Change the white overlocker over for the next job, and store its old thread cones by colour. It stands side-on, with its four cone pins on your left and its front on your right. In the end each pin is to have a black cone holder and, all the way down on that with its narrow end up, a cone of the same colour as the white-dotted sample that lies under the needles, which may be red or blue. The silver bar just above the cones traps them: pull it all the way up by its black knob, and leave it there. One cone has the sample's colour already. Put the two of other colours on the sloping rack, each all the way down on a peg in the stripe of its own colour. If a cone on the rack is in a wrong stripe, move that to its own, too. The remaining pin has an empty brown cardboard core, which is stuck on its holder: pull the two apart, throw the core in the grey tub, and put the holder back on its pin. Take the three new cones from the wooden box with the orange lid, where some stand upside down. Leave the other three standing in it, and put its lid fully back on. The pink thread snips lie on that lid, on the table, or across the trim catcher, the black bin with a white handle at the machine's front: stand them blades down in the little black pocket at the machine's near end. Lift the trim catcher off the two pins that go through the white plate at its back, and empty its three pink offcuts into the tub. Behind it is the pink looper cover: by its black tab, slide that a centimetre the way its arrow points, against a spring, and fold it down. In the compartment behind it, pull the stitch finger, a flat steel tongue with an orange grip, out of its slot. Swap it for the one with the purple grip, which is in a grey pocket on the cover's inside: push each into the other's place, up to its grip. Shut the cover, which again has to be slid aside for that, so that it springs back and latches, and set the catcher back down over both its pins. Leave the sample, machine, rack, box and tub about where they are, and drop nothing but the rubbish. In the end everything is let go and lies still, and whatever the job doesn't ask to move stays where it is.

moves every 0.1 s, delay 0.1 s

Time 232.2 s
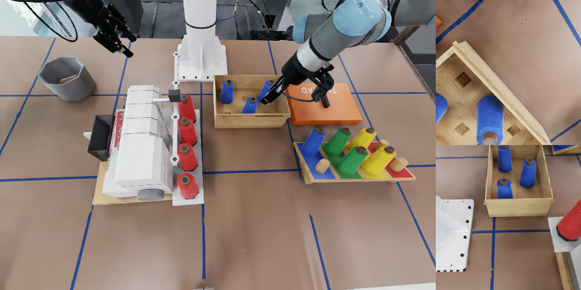C566 R439604381550587502504500400070 L553627356471595509439490421059

L609520555492534491495
L608520555492534491500
L608520555492534491495
L608520555492534491495
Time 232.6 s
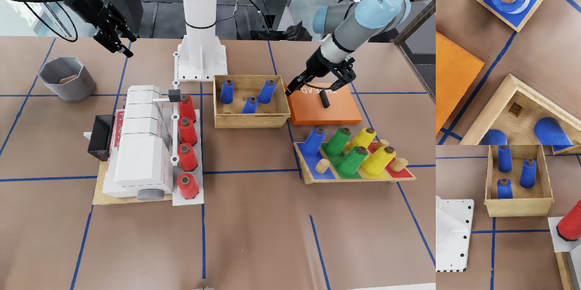C566 R439604381550587502504500400070 L580632369482598509419490442054

L608520555491533491495
L608520555491533491495
L605520553492532491495
L602519551492532492500
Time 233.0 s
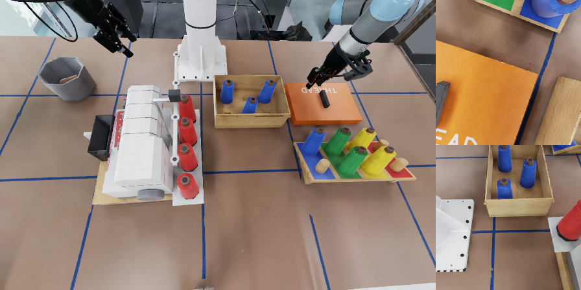C566 R439604381550587502504500400070 L606638383491599506406494467049

L586515543493527493500
L571513535495522494500
L548508524496515496500
L529505514498509498500
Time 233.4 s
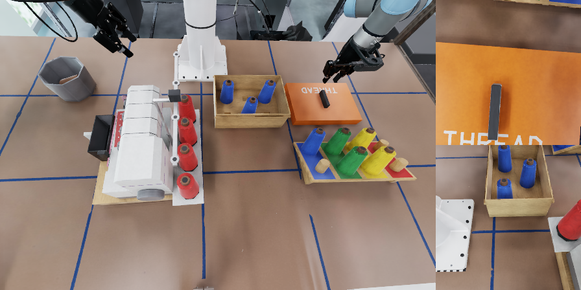C566 R439604381550587502504500400070 L628642393498600501401499490046

L516503507499505499500
L508501503
L503501501
hold
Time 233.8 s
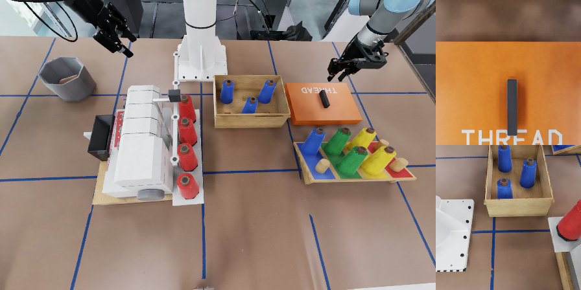C566 R439604381550587502504500400070 L633643396500600500400500495046

hold
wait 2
L500514493
L500528486
L500542479
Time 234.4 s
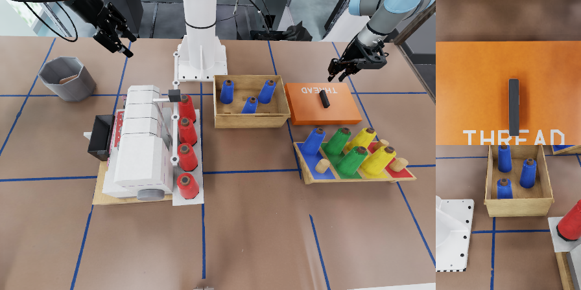C566 R439604381550587502504500400070 L634644396500600500400500496046

L499552474
L499552477
L498548482
L498542489
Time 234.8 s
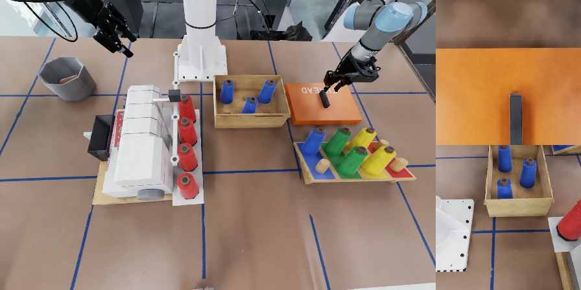C566 R439604381550587502504500400070 L634655391500600500400500496046

L498536493
L498526496
L498517498
L498509499499500500460
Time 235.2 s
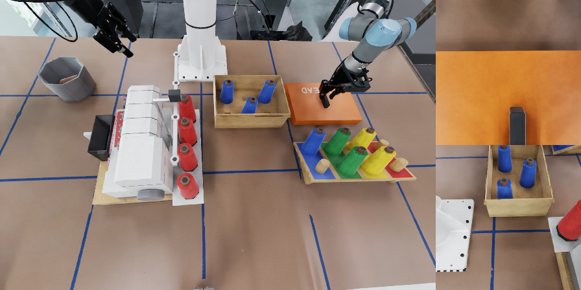C566 R439604381550587502504500400070 L634664389500600500400500496046

L498504499499500500460
L498502499500500500460
hold
L499500499500500500466
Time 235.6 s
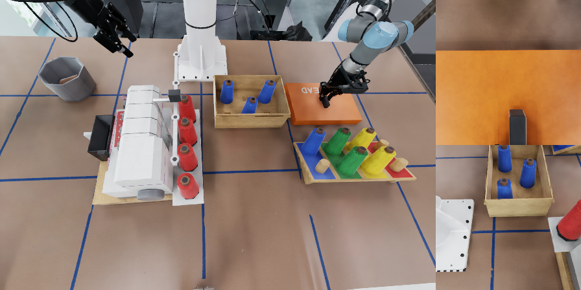C566 R439604381550587502504500400070 L634666389500600500400500496027

L499500500500500500480
L500500500500500500483
L500500500500500500483
L499482500500500500483
L499464500
L497436500
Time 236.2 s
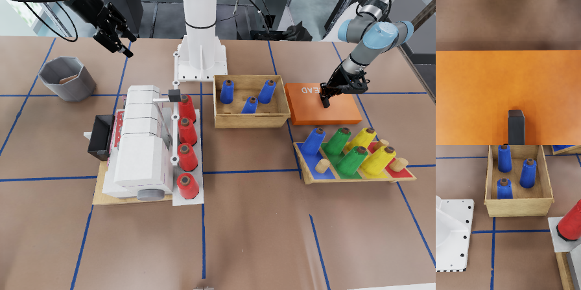C566 R439604381550587502504500400070 L633665388500600500400500496017

L496414500
L482403499
L469398498
L443418496
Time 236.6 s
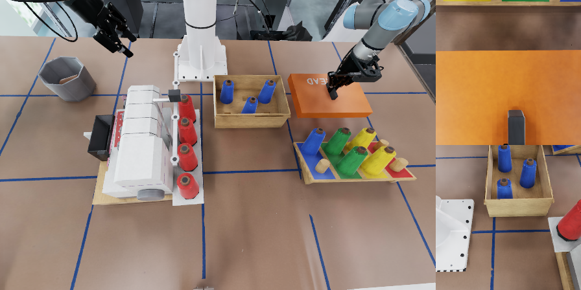C566 R439604381550587502504500400070 L632647388500600500400500496017

L422438494
L404461492501500501490
L392477490
L386487490
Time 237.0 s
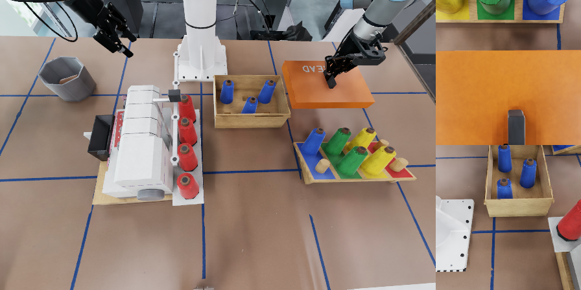C566 R439604381550587502504500400070 L615631386500600500400500496017

L383493490
L381495490501500501490
L380496490
L380497490
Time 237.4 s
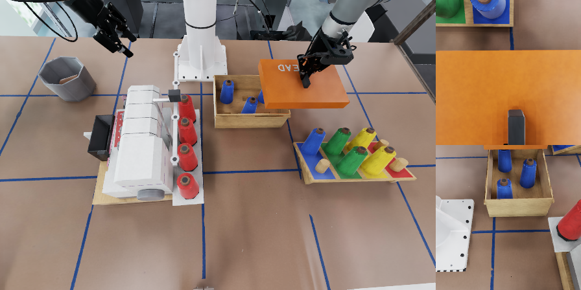C566 R439604381550587502504500400070 L587629383500600501400500496017

L380497489501500501490
L391502490
L401506491
L429516494
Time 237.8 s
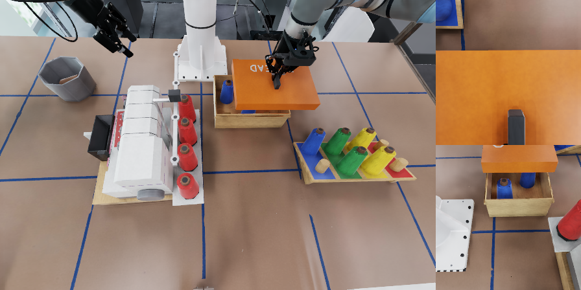C566 R439604381550587502504500400070 L559629381499600502400499496017

L454524496
L475522498
L488516499
L494509500
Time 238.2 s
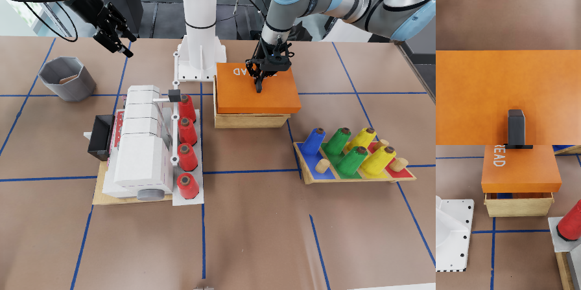C566 R439604381550587502504500400070 L545634379499600502400499496017

L497505500
L499502500
hold
hold
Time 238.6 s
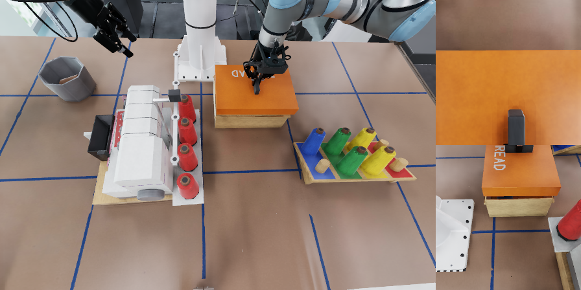C566 R439604381550587502504500400070 L544636379499600502400499496017

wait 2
L500504500
L500507501
L500510502
L499512503
L498510504
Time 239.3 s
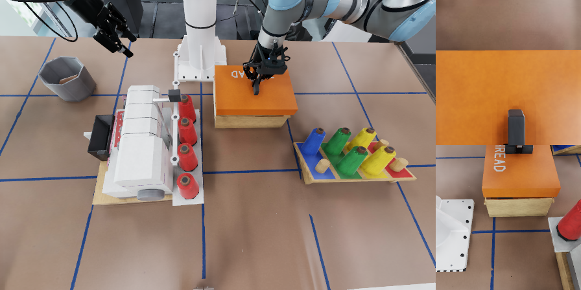C566 R439604381550587502504500400070 L544637380498600502400498496017

L496507505
L495506505
L495505504
L496506503499500499490
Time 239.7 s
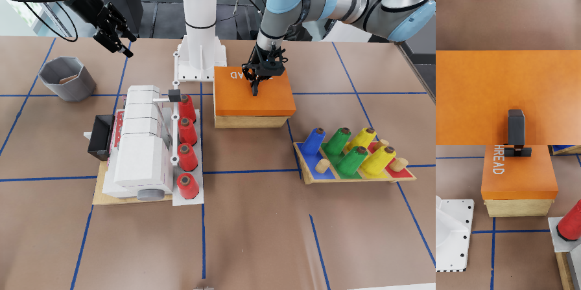C566 R439604381550587502504500400070 L543639380499600502400499496017

L497506503498500498490
L498507502
L500508501
L500507500
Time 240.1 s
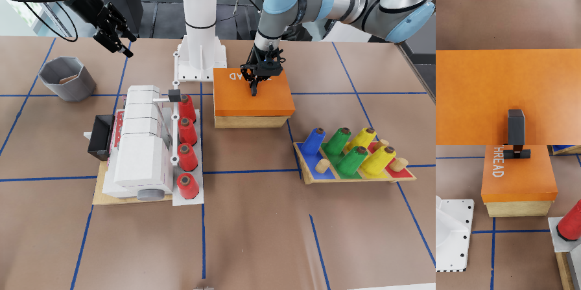C566 R439604381550587502504500400070 L543640381500600500400500496017

L500505500
L501504500
L501502501
L501502501
